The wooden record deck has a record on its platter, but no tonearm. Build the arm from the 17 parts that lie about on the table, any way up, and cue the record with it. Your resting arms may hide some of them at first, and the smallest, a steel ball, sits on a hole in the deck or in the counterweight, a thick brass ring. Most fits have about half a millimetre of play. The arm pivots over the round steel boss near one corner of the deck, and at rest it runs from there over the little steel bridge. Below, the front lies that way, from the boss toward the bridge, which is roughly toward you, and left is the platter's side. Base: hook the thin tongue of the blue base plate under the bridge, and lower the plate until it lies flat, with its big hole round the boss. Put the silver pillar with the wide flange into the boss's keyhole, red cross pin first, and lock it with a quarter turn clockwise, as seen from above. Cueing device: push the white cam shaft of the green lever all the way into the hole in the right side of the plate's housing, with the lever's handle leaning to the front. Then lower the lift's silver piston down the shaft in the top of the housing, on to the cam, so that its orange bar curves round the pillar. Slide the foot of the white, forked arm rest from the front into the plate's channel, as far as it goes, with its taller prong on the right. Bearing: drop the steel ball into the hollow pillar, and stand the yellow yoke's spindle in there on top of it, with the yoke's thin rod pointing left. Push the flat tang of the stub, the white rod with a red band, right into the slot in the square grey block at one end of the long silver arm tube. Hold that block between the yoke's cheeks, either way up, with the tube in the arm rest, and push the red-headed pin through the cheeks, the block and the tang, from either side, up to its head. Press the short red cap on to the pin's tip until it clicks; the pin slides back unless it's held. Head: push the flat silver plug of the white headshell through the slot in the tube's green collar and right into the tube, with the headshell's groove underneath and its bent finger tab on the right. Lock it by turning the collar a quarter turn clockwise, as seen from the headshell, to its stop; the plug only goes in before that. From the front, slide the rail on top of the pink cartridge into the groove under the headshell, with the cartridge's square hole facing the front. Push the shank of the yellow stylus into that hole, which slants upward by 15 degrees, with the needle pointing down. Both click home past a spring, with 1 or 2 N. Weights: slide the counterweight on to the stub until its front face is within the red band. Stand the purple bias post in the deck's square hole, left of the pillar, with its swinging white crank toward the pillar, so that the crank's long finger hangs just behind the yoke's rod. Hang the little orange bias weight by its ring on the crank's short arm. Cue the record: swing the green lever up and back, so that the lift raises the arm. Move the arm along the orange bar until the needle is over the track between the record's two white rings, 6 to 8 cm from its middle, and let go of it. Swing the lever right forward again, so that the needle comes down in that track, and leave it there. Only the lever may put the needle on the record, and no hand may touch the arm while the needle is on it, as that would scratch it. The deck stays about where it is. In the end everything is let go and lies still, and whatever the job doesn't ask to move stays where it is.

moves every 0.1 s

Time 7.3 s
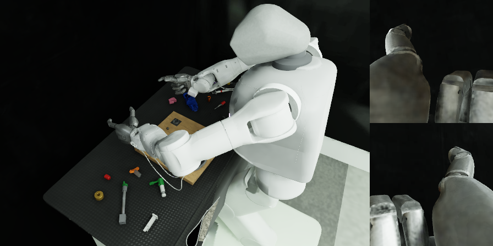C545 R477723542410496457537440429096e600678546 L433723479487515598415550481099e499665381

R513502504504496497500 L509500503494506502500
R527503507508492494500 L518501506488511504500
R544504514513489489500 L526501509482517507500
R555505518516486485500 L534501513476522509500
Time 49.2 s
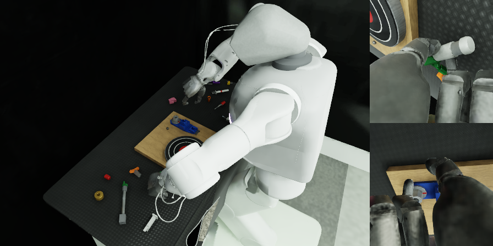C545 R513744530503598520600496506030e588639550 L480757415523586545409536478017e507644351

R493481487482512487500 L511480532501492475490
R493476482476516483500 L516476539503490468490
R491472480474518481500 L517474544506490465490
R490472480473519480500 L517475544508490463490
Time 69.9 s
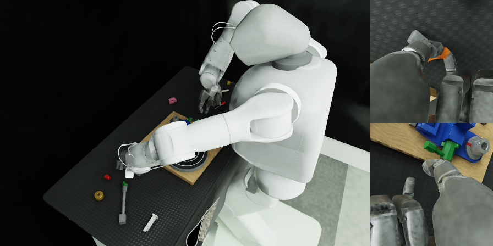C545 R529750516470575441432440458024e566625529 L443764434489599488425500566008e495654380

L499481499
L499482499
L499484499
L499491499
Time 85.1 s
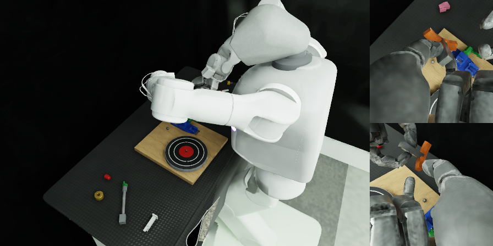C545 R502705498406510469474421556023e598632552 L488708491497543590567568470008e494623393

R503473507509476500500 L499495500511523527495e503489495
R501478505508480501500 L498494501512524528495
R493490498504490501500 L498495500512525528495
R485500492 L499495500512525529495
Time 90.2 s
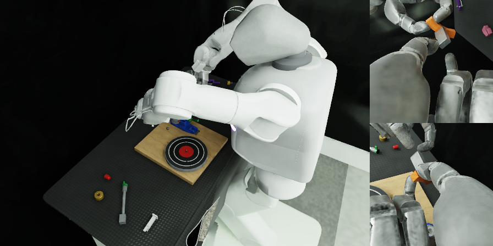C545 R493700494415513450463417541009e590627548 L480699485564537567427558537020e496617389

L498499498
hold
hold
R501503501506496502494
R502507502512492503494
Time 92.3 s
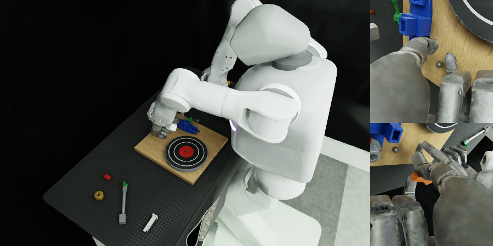C545 R504733504471585455572489431009e564619522 L487754486563573526426566494020e499640423

R505515503514479510495
R504513502510485507495
R502515501505493503495
R501518499e502519513 Le497503494
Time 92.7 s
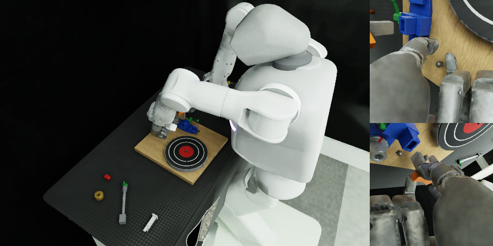C545 R505739505471587461584503445009e560625520 L487754486563573526426567494020e499640423

R501511499e504512514 Le497503494
R501503501
hold
hold
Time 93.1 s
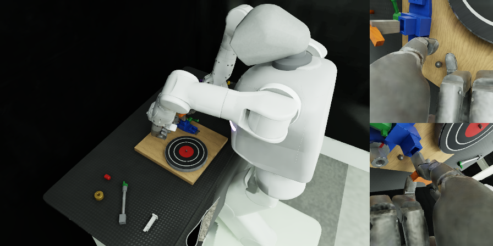C545 R506741505471587461583503445009e561628523 L487754486563573526426567494020e498641422

hold
hold
hold
hold
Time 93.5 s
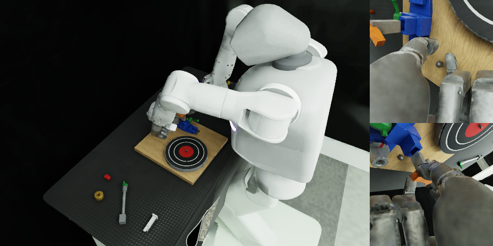C545 R506741505471587461583503445009e561628523 L487754486563573526426567494020e498641422

R500502500
R500504500500499500495
R500503500
R500503500e506504510
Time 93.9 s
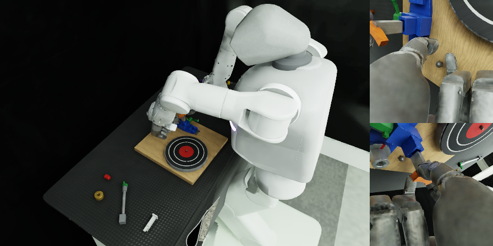C545 R505742505472587461584503446009e561629524 L487754486563573526426567494020e498641422

R500503500e507505512
R501503501
R501503500
R500503500
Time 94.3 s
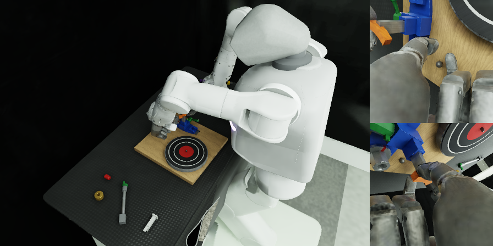C545 R505743505472587461584503446009e562631527 L487754486563573526426567494020e498641422

Re504503507
Re505502507
hold
hold
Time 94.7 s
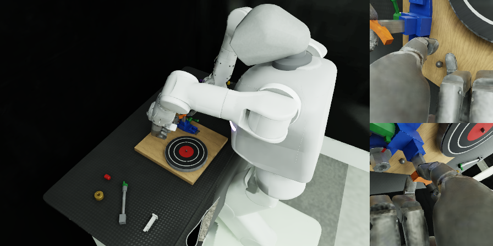C545 R505744505472587461584503446009e563632528 L487754486563573526426567494020e498641422

hold
hold
hold
R500505500
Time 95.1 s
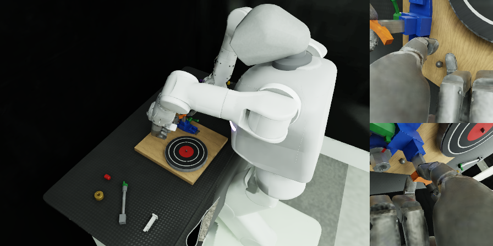C545 R505744505472587461584503446009e563632528 L487754486563573526426567494020e498641422

R500509500
R500511500
R500511500
R500510500e505513509
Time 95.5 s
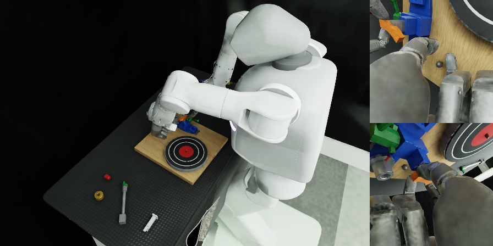C545 R505749505472587461584503446009e563636529 L487754486563573526426567494020e498641422

R500510500e507513511
R501507501
R501504500
R500502500
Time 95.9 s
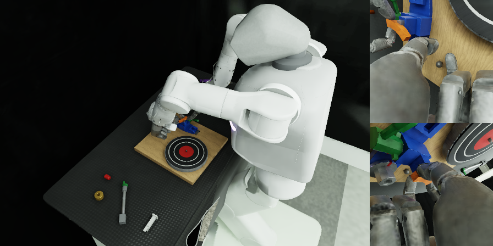C545 R506751505472587461584503446009e564640531 L487754486563573526426567494020e498641422

Re503503504
Re503502504
hold
hold
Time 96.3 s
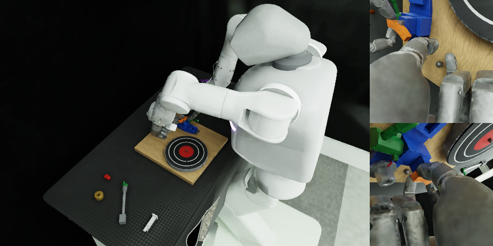C545 R505751505472587461584503446009e565640532 L487754486563573526426567494020e498641422

hold
R500500500501499500519
R500500500501499500519
R500500500500500500512
hold
